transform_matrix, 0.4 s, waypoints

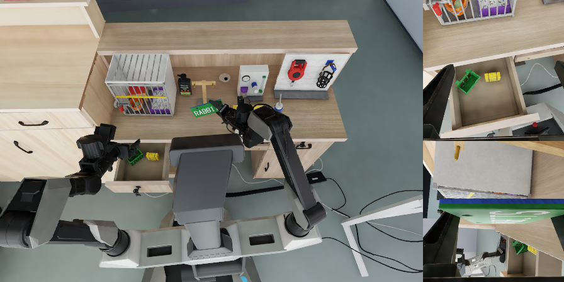R 492 -73 156, 75 64 -16, 4 -29 -96, 80. L 308 266 266, 83 -22 -52, -26 -97 -1, 97. Camera -109 -16 997, 46 -3 -89, -10 -100 -2
right matrix: 0.658 0.043 0.752 0.492 -0.712 -0.290 0.639 -0.073 0.246 -0.956 -0.160 0.156; gripper: 0.080
left matrix: 0.500 -0.261 0.826 0.308 -0.142 -0.965 -0.220 0.266 0.854 -0.007 -0.520 0.266; gripper: 0.097

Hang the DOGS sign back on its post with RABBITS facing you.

right matrix: 0.596 -0.035 0.802 0.509 -0.801 -0.093 0.592 -0.059 0.054 -0.995 -0.083 0.166; gripper: 0.038
left matrix: 0.489 -0.098 0.867 0.307 -0.051 -0.995 -0.084 0.302 0.871 -0.003 -0.492 0.278
